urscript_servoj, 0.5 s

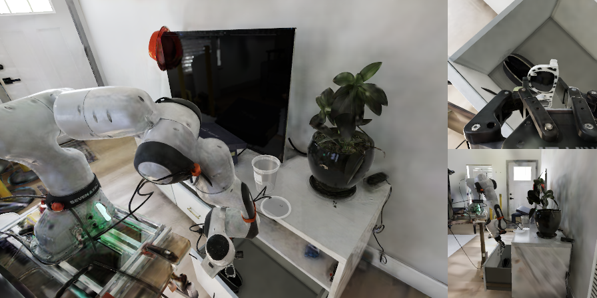R joints -74 84 15 -98 85 167 -4, 258 -311 287, 43 20 -88, 45 -89 2, 43. Camera -203 -629 1168, 73 45 -52, 48 -88 -9
servoj([-1.2856, 1.4667, 0.2583, -1.7084, 1.4828, 2.9077, -0.0671])
rq_move(129)

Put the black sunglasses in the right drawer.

servoj([-1.2089, 1.6766, 0.2692, -1.4787, 1.5604, 2.8746, 0.1336])
rq_move(248)
